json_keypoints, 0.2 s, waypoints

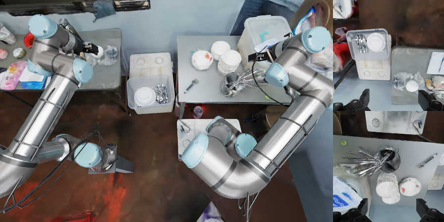R 370 -460 418, 48 0 -88, 0 100 0, 87. L 479 379 394, 42 -5 -91, 1 100 -5, 87. Camera -142 7 1076, 38 -1 -92, -6 -100 -1
{"right": {"points": [312.5, -460.1, 523.7, 370.3, -513.5, 418.4, 370.1, -406.0, 418.6]}, "left": {"points": [428.2, 385.3, 502.8, 479.1, 432.4, 391.3, 478.1, 325.6, 397.0]}}

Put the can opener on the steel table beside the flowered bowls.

{"left": {"points": [513.5, 315.2, 443.5, 554.3, 361.0, 327.3, 554.8, 254.3, 334.7]}}
